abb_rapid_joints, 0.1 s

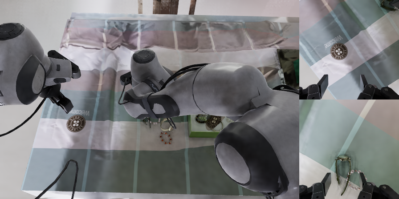R joints 18 30 15 -113 -10 141 6, 515 27 70, -1 1 -100, 53 -85 -1, 57. L joints 6 -19 -6 -144 -2 125 36, 426 308 256, 0 0 -100, -58 -82 0, 63. Camera 69 -7 964, 48 1 -88, 3 -100 0
T_ROB_R: MoveAbsJ [17.9,29.5,14.8,-113.2,-10.3,141.0,6.4], vmax, fine, tool0;
T_ROB_R: g_MoveTo 56.7;
T_ROB_L: MoveAbsJ [5.9,-19.1,-5.7,-143.8,-1.9,124.8,36.4], vmax, fine, tool0;
T_ROB_L: g_MoveTo 62.8;

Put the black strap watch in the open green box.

T_ROB_R: MoveAbsJ [19.9,31.5,13.5,-111.9,-11.2,141.7,9.5], vmax, fine, tool0;
T_ROB_R: g_MoveTo 56.4;
T_ROB_L: g_MoveTo 62.1;
